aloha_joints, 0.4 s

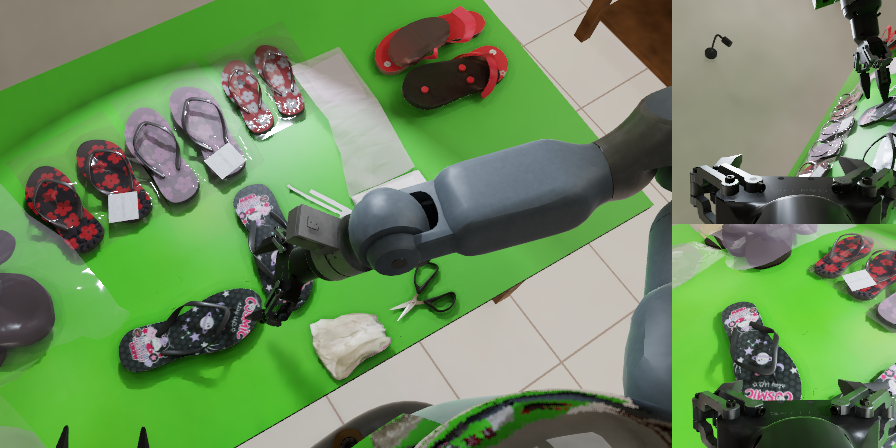R joints -4 39 -57 119 76 -35 19, 399 13 89, 34 56 -75, 81 -59 -7, 102. L joints 139 -27 -45 -120 24 -26 -42, 304 249 200, 87 -50 0, -30 -52 -80, 103. Camera 118 37 958, 32 -20 -93, -54 -84 0
[2.422, -0.465, -0.793, -2.096, 0.420, -0.455, -0.732, 1.00, -0.067, 0.676, -0.999, 2.079, 1.333, -0.608, 0.325, 0.99]

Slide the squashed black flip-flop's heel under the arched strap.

[2.422, -0.465, -0.793, -2.096, 0.420, -0.455, -0.732, 1.00, -0.063, 0.760, -0.964, 2.158, 1.828, -0.547, 0.933, 1.00]
